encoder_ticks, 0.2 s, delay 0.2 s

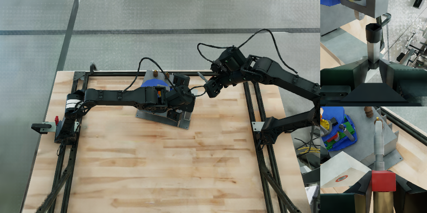R joints -32 73 70 -52 -2 16, 171 -180 240, 28 52 -81, 70 -69 -19, 17. L joints 4 120 109 -35 -32 42, 131 -81 222, 57 -55 -61, 64 -16 75, 17. Camera -310 19 1023, 43 1 -90, 0 -100 -1
1685,2879,2849,1458,2027,2231,17,2098,3419,3286,1645,1687,2527,17

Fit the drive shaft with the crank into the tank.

1685,2879,2849,1458,2027,2231,0,2098,3420,3263,1673,1687,2535,0
